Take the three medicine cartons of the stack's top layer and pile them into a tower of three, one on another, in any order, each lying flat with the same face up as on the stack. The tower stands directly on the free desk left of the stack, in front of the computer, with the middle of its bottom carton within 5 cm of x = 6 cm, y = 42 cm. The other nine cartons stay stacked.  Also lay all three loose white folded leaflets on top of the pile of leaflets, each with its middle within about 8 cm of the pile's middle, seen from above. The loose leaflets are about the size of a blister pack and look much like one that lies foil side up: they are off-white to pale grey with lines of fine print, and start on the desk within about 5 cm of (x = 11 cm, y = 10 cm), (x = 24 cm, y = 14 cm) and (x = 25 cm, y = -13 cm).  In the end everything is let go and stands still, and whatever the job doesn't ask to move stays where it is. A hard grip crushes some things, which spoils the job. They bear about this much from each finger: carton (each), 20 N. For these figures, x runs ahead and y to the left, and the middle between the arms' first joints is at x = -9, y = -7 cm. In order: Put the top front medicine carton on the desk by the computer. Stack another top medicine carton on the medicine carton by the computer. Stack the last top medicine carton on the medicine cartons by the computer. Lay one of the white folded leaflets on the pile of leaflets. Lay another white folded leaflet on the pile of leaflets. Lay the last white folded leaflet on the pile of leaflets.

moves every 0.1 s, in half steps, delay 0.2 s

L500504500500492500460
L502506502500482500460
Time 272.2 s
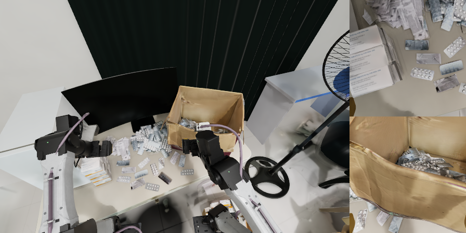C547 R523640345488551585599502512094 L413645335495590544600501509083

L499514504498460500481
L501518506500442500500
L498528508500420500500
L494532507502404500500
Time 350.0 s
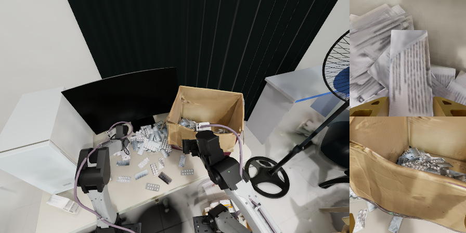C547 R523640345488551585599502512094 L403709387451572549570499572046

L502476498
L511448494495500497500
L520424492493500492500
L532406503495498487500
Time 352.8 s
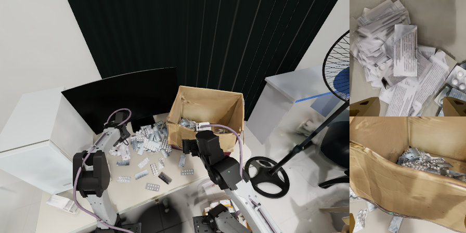C547 R523640345488551585599502512094 L411691382459583536568502573051

hold
hold
hold
hold
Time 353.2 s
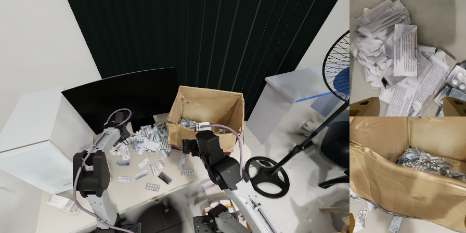C547 R523640345488551585599502512094 L411691382459584536568502573051

done
